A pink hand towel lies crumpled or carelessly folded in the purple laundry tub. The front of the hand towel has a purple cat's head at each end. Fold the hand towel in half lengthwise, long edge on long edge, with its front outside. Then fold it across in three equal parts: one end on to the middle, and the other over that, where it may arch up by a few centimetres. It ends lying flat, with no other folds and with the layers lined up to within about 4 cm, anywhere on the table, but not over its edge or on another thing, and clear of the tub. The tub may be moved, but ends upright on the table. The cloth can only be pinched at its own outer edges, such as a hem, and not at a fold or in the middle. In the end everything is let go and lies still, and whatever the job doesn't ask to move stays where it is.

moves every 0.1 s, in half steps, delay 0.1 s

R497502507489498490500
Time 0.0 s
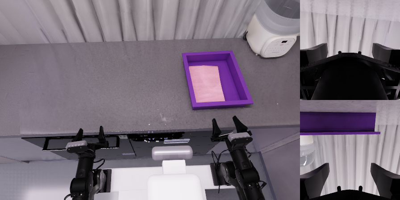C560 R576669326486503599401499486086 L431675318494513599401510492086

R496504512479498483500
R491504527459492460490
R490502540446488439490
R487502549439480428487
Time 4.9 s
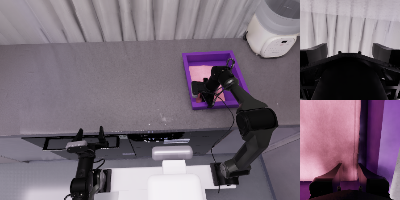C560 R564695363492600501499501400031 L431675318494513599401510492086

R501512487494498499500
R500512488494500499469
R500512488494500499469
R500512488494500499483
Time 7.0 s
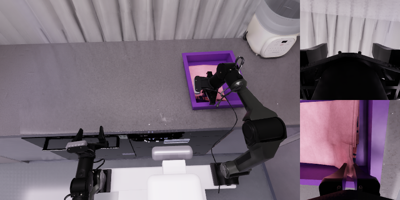C560 R563676366488597521492520402011 L431675318494513599401510492086

R487324546550540532490
R486322548550540537490
R484318549549540539490
R484316549549538542490
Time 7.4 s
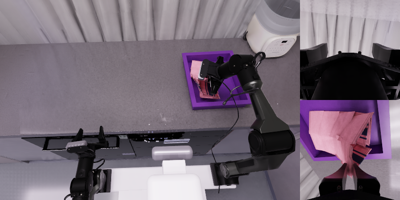C560 R562655370481589541472535411011 L431675318494513599401510492086

R485312550550536544490
R486312548548532545490
R486312548548530545490
R488346541541522538490
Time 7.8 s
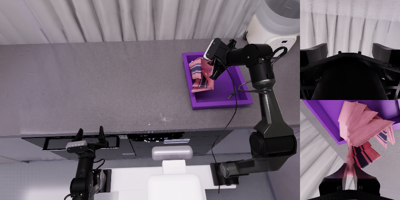C560 R559631376474575560449542425011 L431675318494513599401510492086

R491380537534518530490
R494418528526510521490
R496440524523508514490
R499448520521506510490
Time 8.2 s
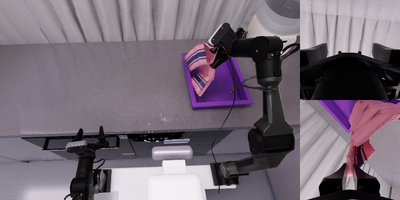C560 R558620379471567568438541433011 L431675318494513599401510492086

R499450520521504510490
R499450520522504507490
R500450519522504507490
R499454517522504507490
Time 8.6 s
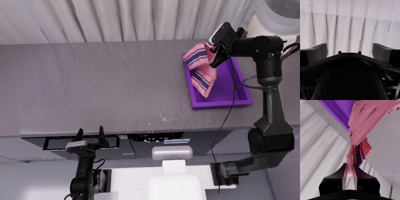C560 R558618379471566570437542434011 L431675318494513599401510492086

R500464514516504506490
R499474510512502504490
R500482504507502503490
R501490502
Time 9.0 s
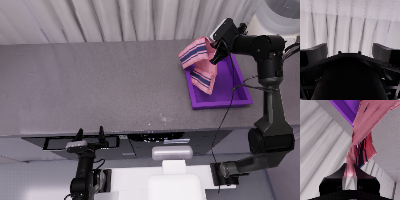C560 R558614381470561574435544438011 L431675318494513599401510492086

R502496499
R500498500
hold
hold
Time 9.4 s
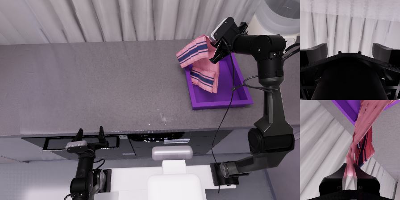C560 R558614381470560574435544438011 L431675318494513599401510492086

hold
hold
hold
hold
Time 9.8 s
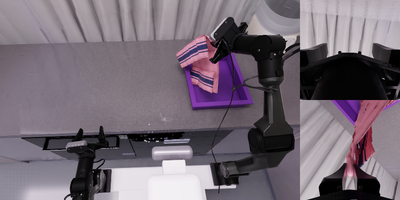C560 R558613381470560574435544438011 L431675318494513599401510492086

hold
hold
hold
hold
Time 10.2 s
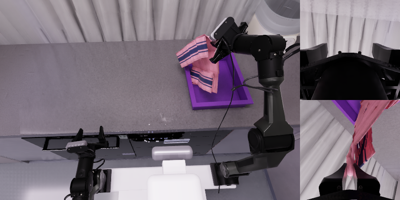C560 R558613381470560575435544439011 L431675318494513599401510492086

hold
hold
hold
hold
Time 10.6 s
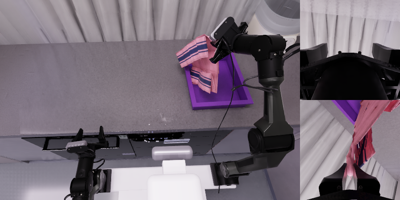C560 R558613381470560575435544439011 L431675318494513599401510492086

hold
hold
hold
hold
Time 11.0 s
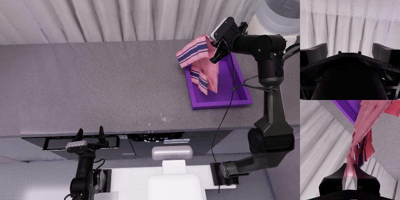C560 R558613381470560575435544439011 L431675318494513599401510492086

hold
hold
hold
hold
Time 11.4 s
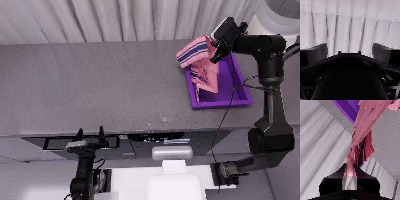C560 R558613381470560575435544438011 L431675318494513599401510492086

hold
hold
hold
hold
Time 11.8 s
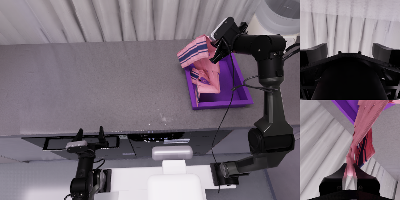C560 R558613381470560575435544438011 L431675318494513599401510492086

hold
hold
hold
hold
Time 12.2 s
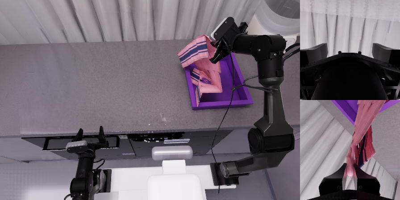C560 R558613381470560574435544438011 L431675318494513599401510492086

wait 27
R497494499500502507490 L500494504495500492500
R496486498500504512490 L503490508486500483500
R488466496500508529490 L506474520477496460500
R481448493499510546490 L507450529471492440500
